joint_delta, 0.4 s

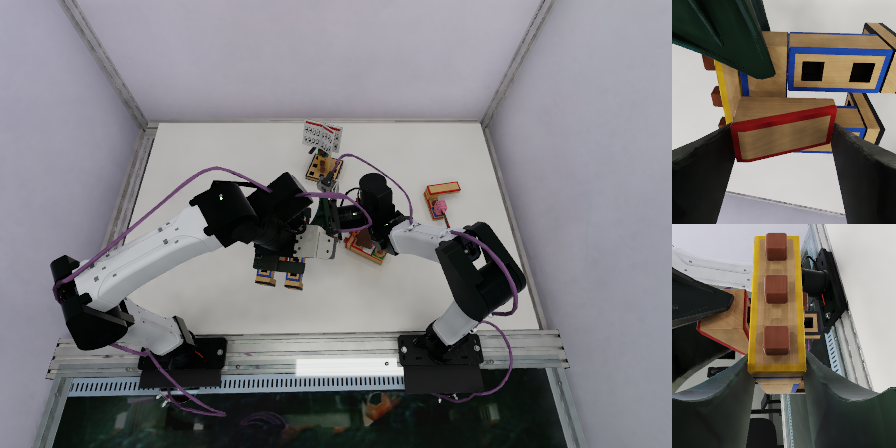R joints 32 93 43 37 -65 64, 207 19 196, -13 99 -10, 25 -7 -97, 31. L joints -59 86 90 -72 -1 42, 177 62 228, 22 -31 -93, -95 15 -27, 63. Camera -154 -36 928, 48 -3 -88, -2 -100 2

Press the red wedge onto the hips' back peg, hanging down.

R505481514541462509469 L508514468504504502459
